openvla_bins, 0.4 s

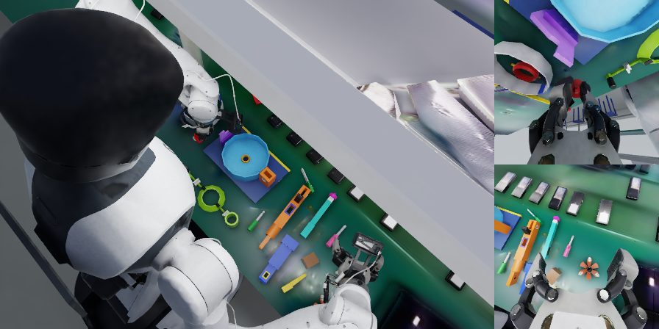R 311 238 943, 34 -47 82, 90 40 -15, 120. L -147 -100 1139, -11 34 93, -6 94 -35, 11. Camera 1131, 0 -35 -94

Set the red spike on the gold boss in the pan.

128 128 128 128 128 128 255 163 130 97 129 172 91 0
